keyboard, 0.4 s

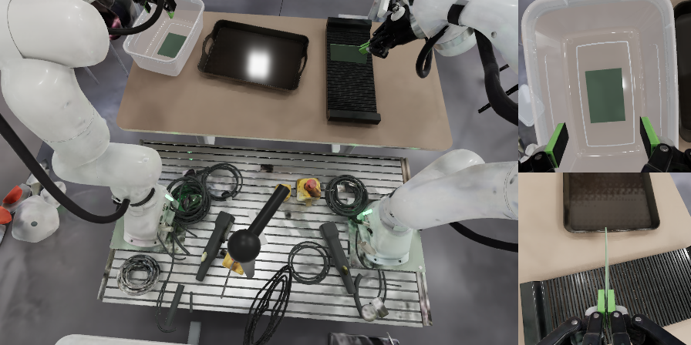R 349 703 715, -55 79 26, 28 -12 95, 2. L -337 748 915, 8 96 26, 96 -1 -28, 84. Camera 904, 2 93 38, 100 -2 0

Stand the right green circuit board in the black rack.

R> d41 f31 k3 q8 j8 x2
